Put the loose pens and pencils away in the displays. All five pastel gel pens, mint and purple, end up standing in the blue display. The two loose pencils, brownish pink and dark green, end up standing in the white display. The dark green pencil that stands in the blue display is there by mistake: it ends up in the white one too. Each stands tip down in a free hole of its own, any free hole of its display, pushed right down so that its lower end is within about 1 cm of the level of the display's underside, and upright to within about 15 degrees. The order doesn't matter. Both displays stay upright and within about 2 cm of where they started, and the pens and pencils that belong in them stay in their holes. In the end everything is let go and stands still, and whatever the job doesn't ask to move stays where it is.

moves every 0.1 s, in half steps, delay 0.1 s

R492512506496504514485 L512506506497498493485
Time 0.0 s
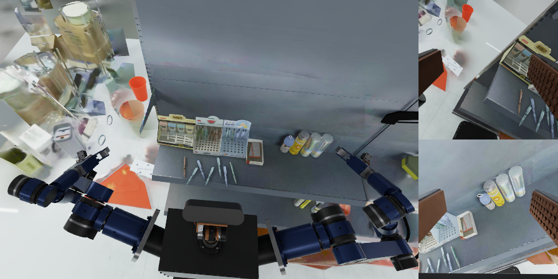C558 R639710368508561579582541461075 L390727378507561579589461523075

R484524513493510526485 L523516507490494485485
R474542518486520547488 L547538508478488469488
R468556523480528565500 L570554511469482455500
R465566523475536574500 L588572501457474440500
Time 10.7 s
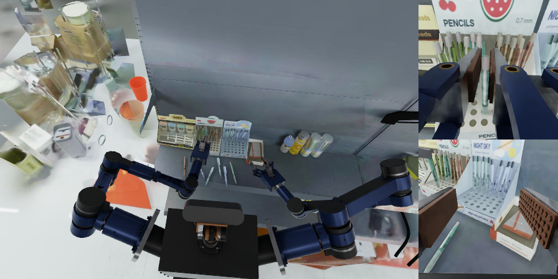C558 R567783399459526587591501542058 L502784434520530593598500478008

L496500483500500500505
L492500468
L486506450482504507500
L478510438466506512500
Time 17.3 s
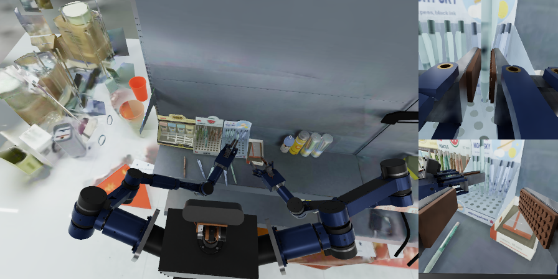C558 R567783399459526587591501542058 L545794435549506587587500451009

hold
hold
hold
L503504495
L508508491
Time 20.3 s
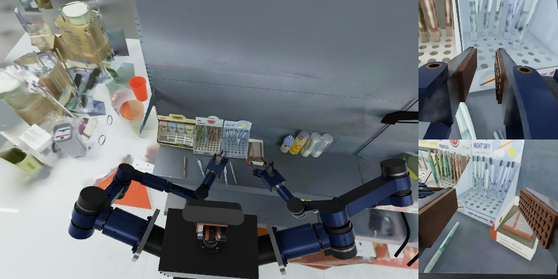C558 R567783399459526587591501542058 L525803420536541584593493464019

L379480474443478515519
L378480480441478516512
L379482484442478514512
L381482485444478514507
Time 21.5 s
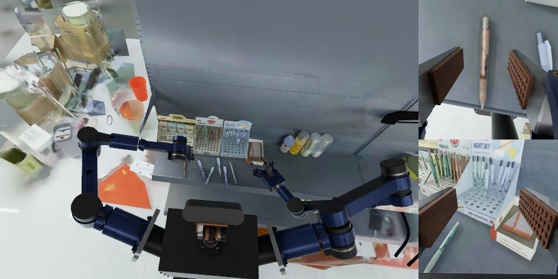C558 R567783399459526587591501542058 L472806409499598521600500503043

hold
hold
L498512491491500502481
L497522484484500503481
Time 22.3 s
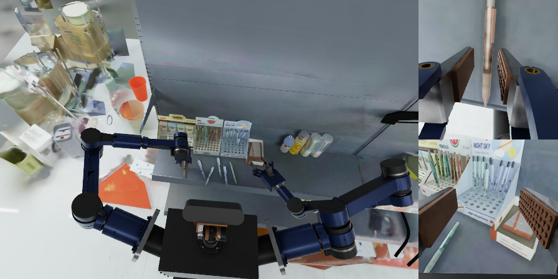C558 R567783399459526587591501542058 L471813406498600508600502504023

L500518497
L499512498
L500506500
hold
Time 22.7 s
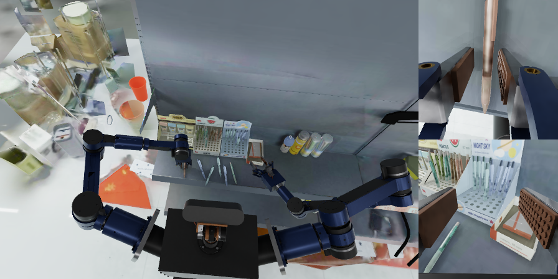C558 R567783399459526587591501542058 L471817405497600508600502505023

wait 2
L499502498500502500496
L499502496
L500502497500500500495
L500502500500500500493
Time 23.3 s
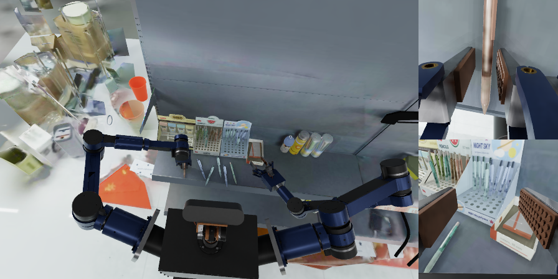C558 R567783399459526587591501542058 L471817405497600508600502504020

L500500500500500500493
L500500500500500500493
L500500500500500500494
L500500500500500500495
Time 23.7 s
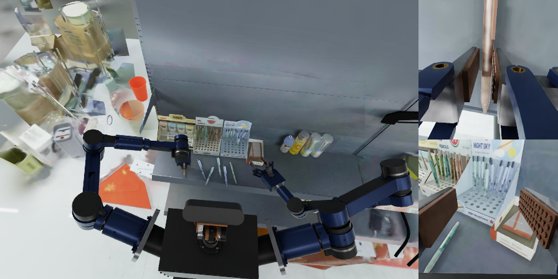C558 R567783399459526587591501542058 L471817405497600508600502504011

L500500500500500500495
L500500500500500500495
L500500500500500500495
L500500500500500500506
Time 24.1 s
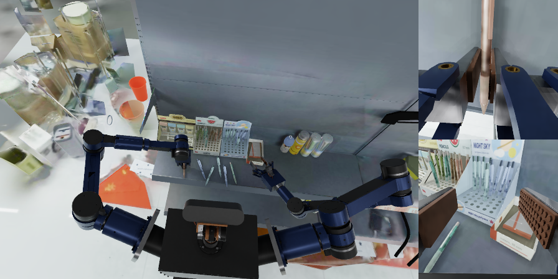C558 R567783399459526587591501542058 L471817405497600508600502504008

L500486500503500500500
L501474502506502501500
L508464507523506497500
L512458511538508493500
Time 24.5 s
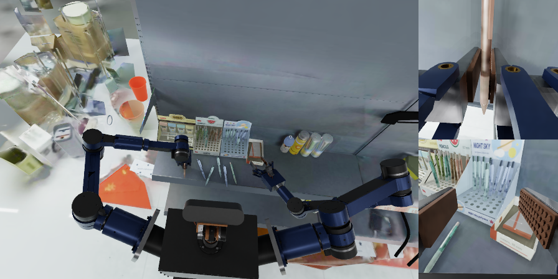C558 R567783399459526587591501542058 L472814404498599512600502503008

L513458513542510492500
L514460514543510493500
L517464515543512493500
L521468517543512493500
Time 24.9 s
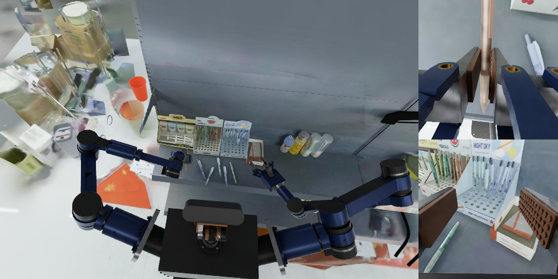C558 R567783399459526587591501542058 L475805408505590543600496496008

L521470517543510493500
L525474516542510492500
L525476518542510492500
L523478520543510493500
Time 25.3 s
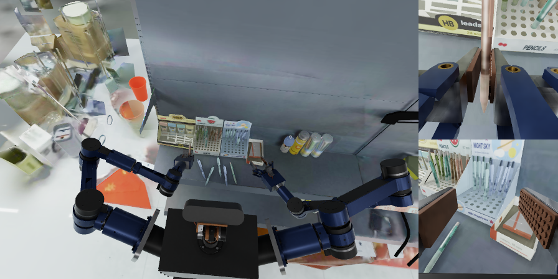C558 R567783399459526587591501542058 L480797414514570570599494487008

L523480520543510493500
L522482521542508492500
L522484524541508493500
L523486525542510495500
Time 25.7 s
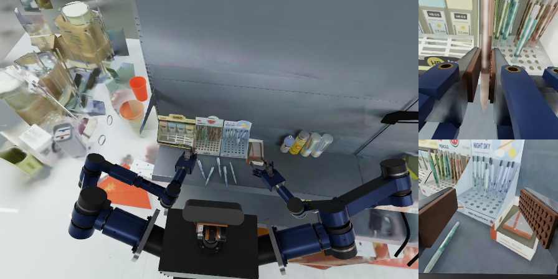C558 R567783399459526587591501542058 L485791420523542588597494478008

L523488528543510493500
L521492529543508493500
L520500528539508494500
L521506527535508495500
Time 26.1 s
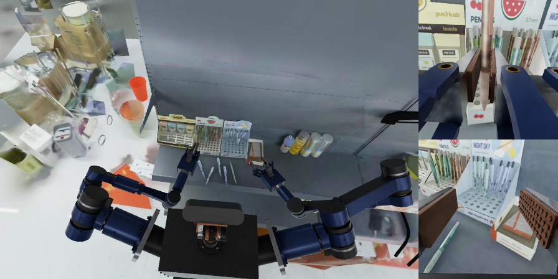C558 R567783399459526587591501542058 L490787426530510595595498470008

L515514522519504498500
L508518514
L505510506
hold
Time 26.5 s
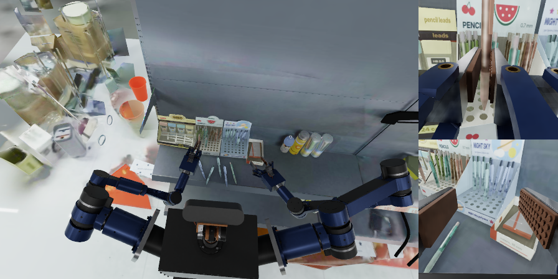C558 R567783399459526587591501542058 L492790430533499594594500467008

hold
hold
L500508500503500500500
L498518501
L498526501
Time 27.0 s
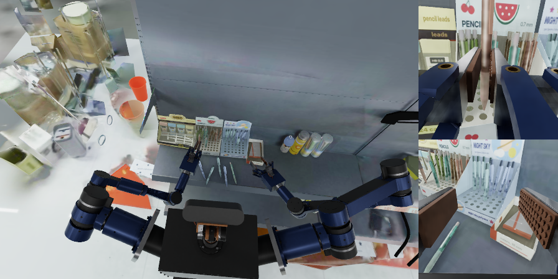C558 R567783399459526587591501542058 L492791430533497594594501467008

L499528498
L500532497
L500534497
L499530498
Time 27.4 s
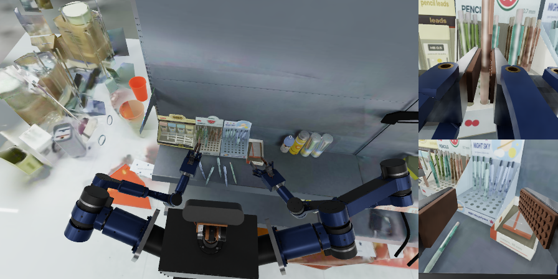C558 R567783399459526587591501542058 L492797430533497594594501467008

L500526500
L500514500
L502504499
hold
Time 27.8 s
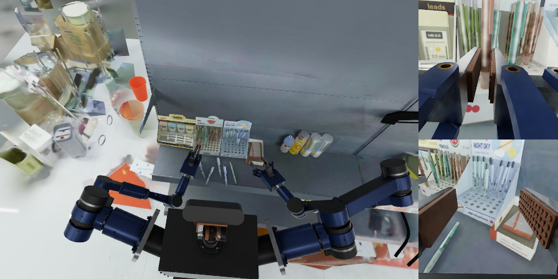C558 R567783399459526587591501542058 L492801430533497594594501467008

hold
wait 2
L500500500500500500514
L499500498500500500509
L495498484498500501507
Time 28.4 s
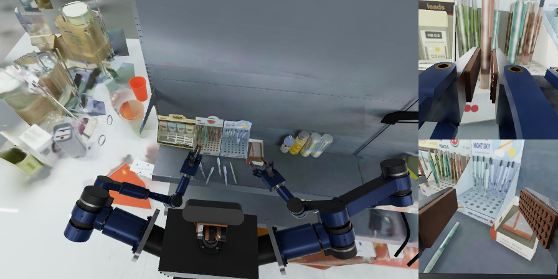C558 R567783399459526587591501542058 L492801430533497594594501467014

L491496469
L488498463476490499500
L488500463455480498500
L497494464441476496507
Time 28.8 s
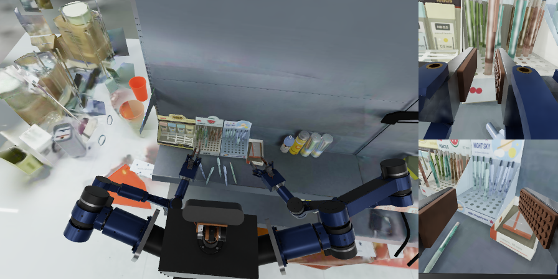C558 R567783399459526587591501542058 L490802424528510596596497472017

L502492465432472498507
L508486465432472498516
L513484472439476498512
L511480481460486498508
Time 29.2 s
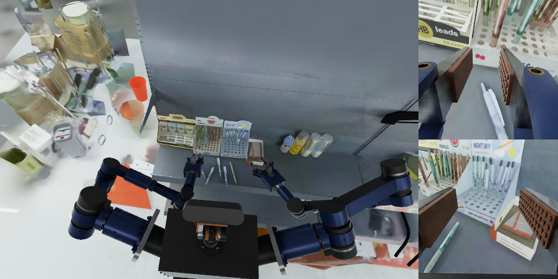C558 R567783399459526587591501542058 L489803416509555583599488497029

L510480484460484498512
L507490487469486499511
L511480488462482500508
L510502474440474499500
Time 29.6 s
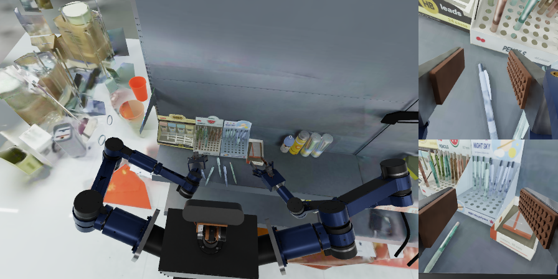C558 R567783399459526587591501542058 L491801412500577564599489513042

L516496482436470497500
L511508488448476499500
L508516494460480498500
L505522493479490499500
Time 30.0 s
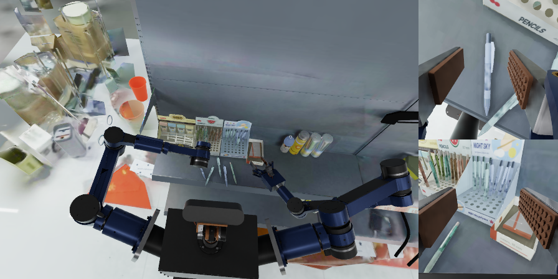C558 R567783399459526587591501542058 L492803408492596526594499534043

L503522497494496499500
L500514497
L499506498
hold
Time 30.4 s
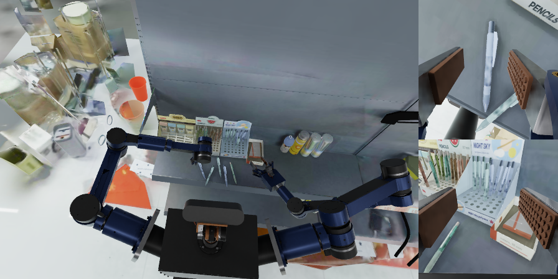C558 R567783399459526587591501542058 L493807407492598520593500537043

hold
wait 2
L503506495493500498481
L507512487489502496481
L510524477481502495487
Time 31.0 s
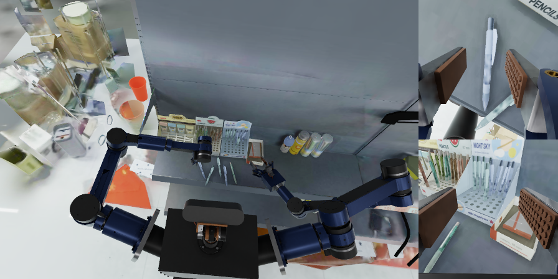C558 R567783399459526587591501542058 L493808406493598517593500536031

L513534469472500494500
L511534478479500493500
L507532487489500496500
L502526493
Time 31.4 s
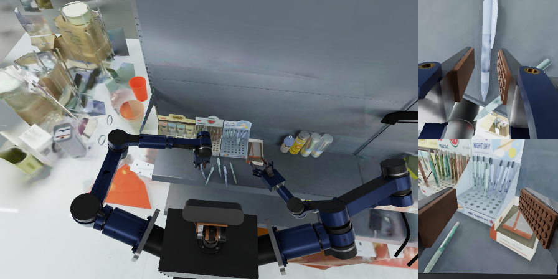C558 R567783399459526587591501542058 L496814402497600502593502536023

L500520497
L499514498
L500508500
hold
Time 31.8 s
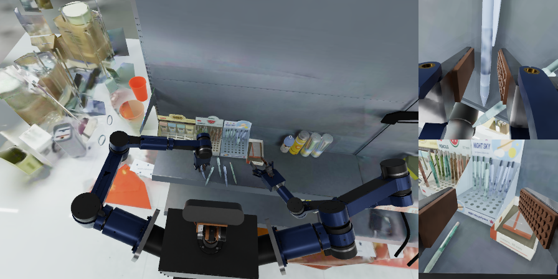C558 R567783399459526587591501542058 L496818401497600501593502536023

hold
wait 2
L500502500500500500496
hold
L500502500500500500495
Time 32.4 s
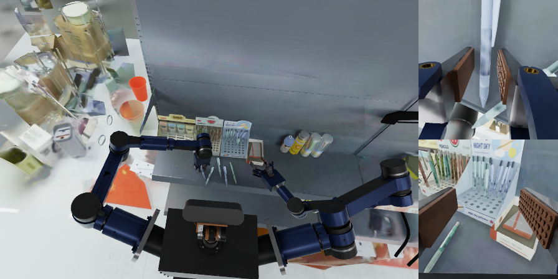C558 R567783399459526587591501542058 L496818401497600501593502536022

L500500500500500500493
L500500500500500500493
L500500500500500500493
L500500500500500500494
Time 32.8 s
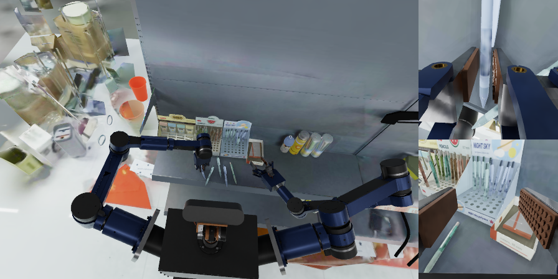C558 R567783399459526587591501542058 L496818401497600501593502536013

L500500500500500500495
L500500500500500500495
L500500500500500500495
L500500500500500500495
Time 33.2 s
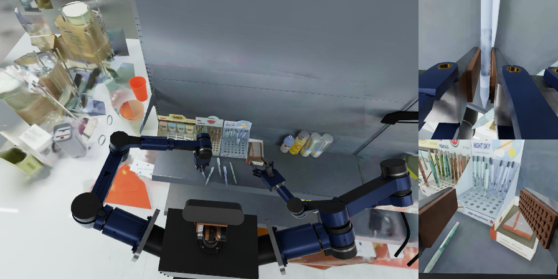C558 R567783399459526587591501542058 L496818401497600501593502536009

L501486502503502500506
L505472503506502501500
L516458513523508500500
L525452518537514501500
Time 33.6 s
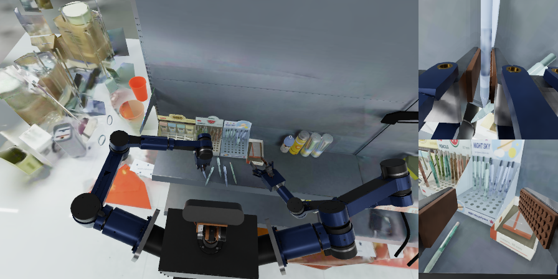C558 R567783399459526587591501542058 L497815401498600506594500534009

L532454521542516502500
L536460525545516502500
L541466526545516502500
L545470528544516501500
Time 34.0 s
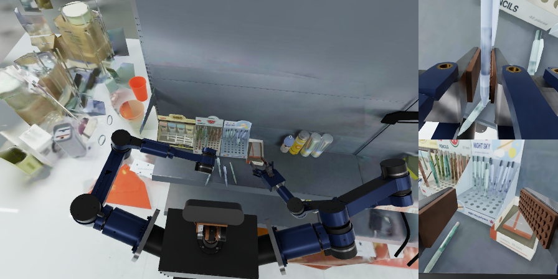C558 R567783399459526587591501542058 L504805408498593538597492523009

L545474528544516501500
L545476528545516502500
L547480526544516503500
L545482528542516502500
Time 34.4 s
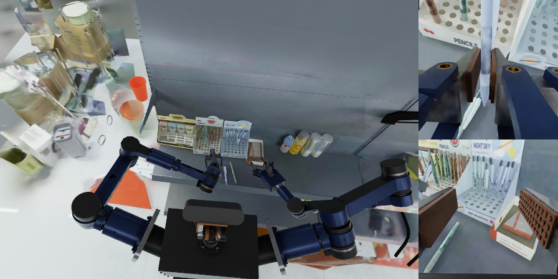C558 R567783399459526587591501542058 L513798415503574567599489508009

L545484528542516502500
L542486530542514502500
L543488532542514502500
L542490533545514502500
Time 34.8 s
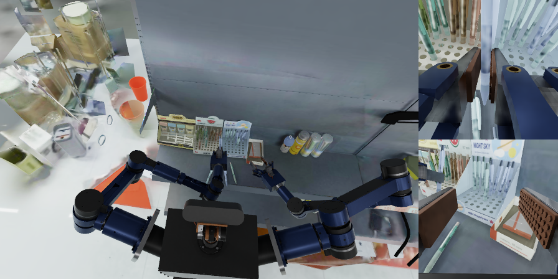C558 R567783399459526587591501542058 L523793423511548587599490493009

L542494533545514502500
L542500533542514502500
L536506532538514503500
L533510532534512504500
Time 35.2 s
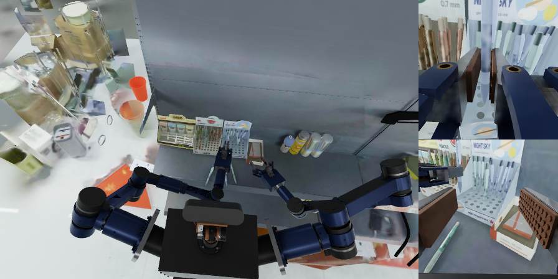C558 R567783399459526587591501542058 L532790430521517596598496479009

L523516522520506502500
L511522514506500501500
L507512505
hold
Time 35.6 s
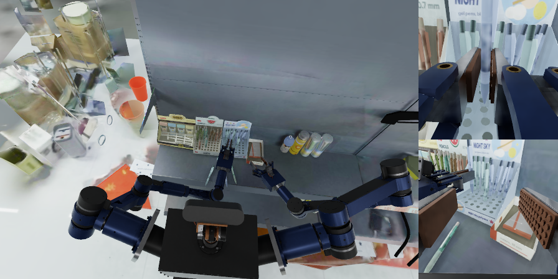C558 R567783399459526587591501542058 L536793435524506597597500476009

hold
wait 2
L502508499
L502514499
L499520498
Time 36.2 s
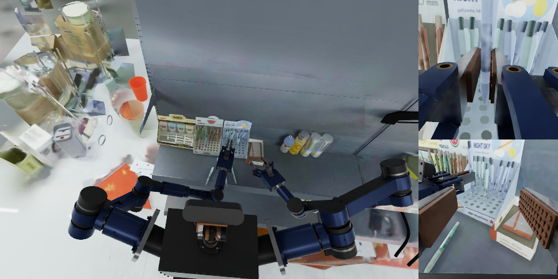C558 R567783399459526587591501542058 L537795435524506597597500476009

L499524498
L499528498
L499528498
L500524497
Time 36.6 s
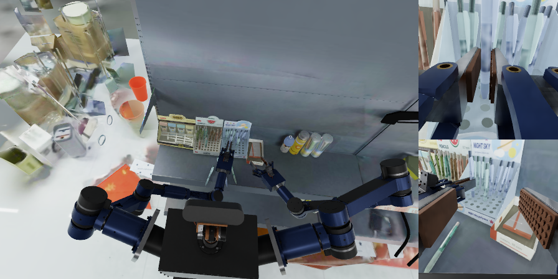C558 R567783399459526587591501542058 L536800435524506597597500476009

L500522497
L500512500
hold
hold
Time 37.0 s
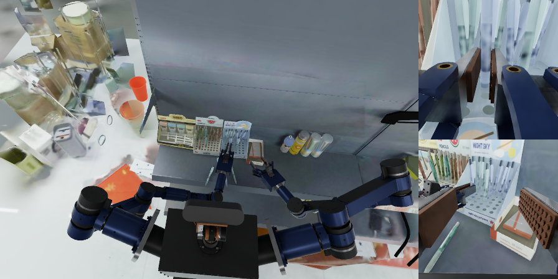C558 R567783399459526587591501542058 L536803434524506597597500476009

hold
L499500498500500500514
L499500498500500500509
L496498485500500500506
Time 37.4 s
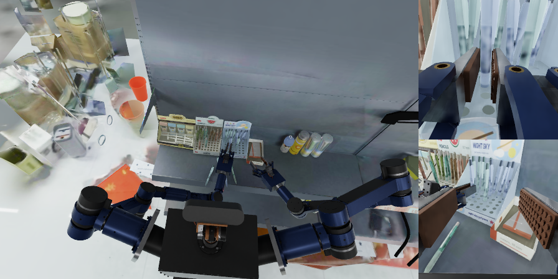C558 R567783399459526587591501542058 L537803434525506597597500475015

L490496472
L482498458484502505500
L474498449468502511500
L465492444450504514506
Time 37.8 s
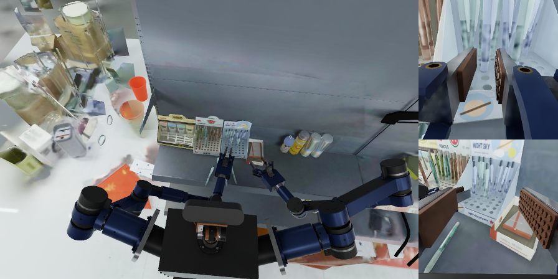C558 R567783399459526587591501542058 L535803426525515596597501474018

L458490439435504519506
L454482439434506520516
L451478442434506520513
L447480447437504520518
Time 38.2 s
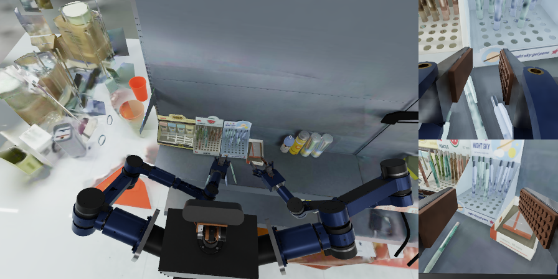C558 R567783399459526587591501542058 L525803412522561576596501471029

L444480450435504521512
L448488454441504519508
L454494462447502517500
L468512469456502512500
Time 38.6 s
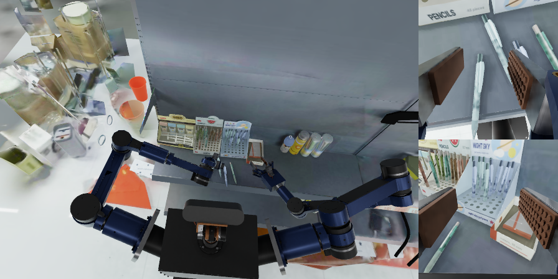C558 R567783399459526587591501542058 L514803401512591539594502467043

L475520479468500508500
L484524487484500505500
L492522493
L496512495
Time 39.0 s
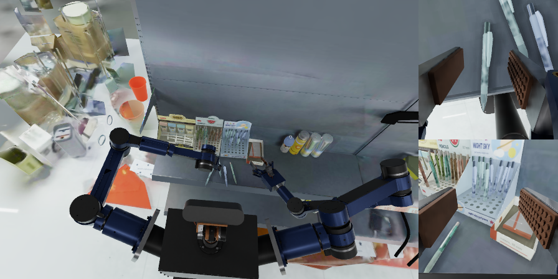C558 R567783399459526587591501542058 L510806397507598520594501466043

L499504498
hold
hold
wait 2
L497506493494500502481
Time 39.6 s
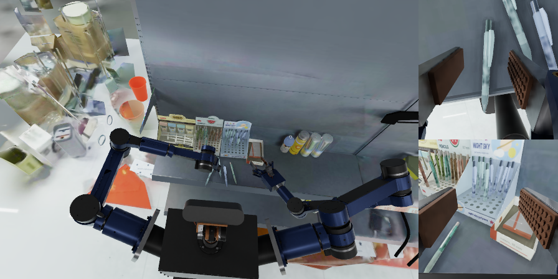C558 R567783399459526587591501542058 L509807397507598520594501466043

L494512487489500506481
L491522479480498511487
L491530469472498513500
L494530477479500509500
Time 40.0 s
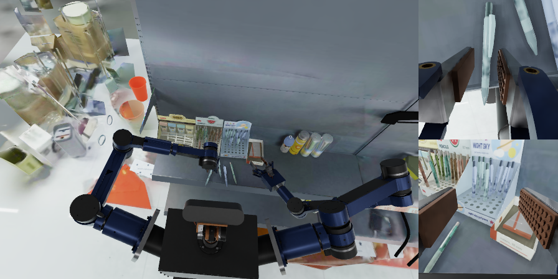C558 R567783399459526587591501542058 L508811393502600509594502466023

L496530485488500504500
L498526491
L500520497
L500512500
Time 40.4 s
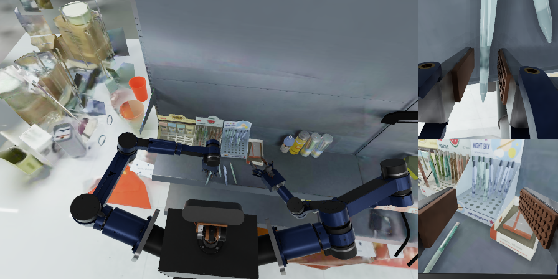C558 R567783399459526587591501542058 L507816390498600501594502466023

L499508498
L500504500
hold
hold
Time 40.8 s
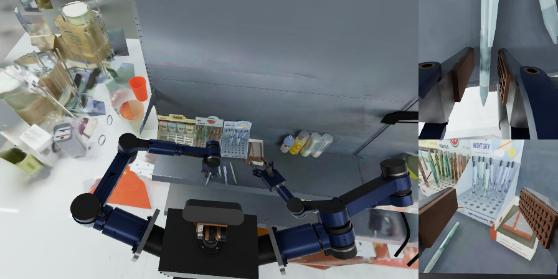C558 R567783399459526587591501542058 L507818390498600500594502466023

hold
L499504498500500500496
L500506500
L500504500500500500495
L499500498500500500493
L500500500500500500493
